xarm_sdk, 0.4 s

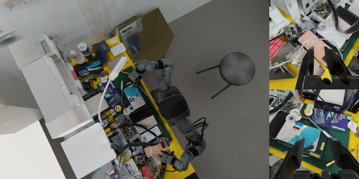R 156 -263 136, 67 31 -67, 40 -92 -3, 50. L 181 255 136, 44 -56 -70, -74 -67 7, 22. Camera 249 -8 1422, -7 -15 -99, -91 42 0
right.set_servo_cartesian([156.2, -262.8, 136.2, -177.7, -47.8, 21.6])
right.set_gripper_position(520)
left.set_servo_cartesian([180.8, 255.5, 135.9, 174.6, -45.0, -44.1])
left.set_gripper_position(229)

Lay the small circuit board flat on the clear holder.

right.set_servo_cartesian([151.3, -257.7, 121.7, -178.3, -46.5, 22.7])
right.set_gripper_position(506)
left.set_servo_cartesian([164.5, 240.7, 125.3, 171.9, -44.2, -51.4])
left.set_gripper_position(220)
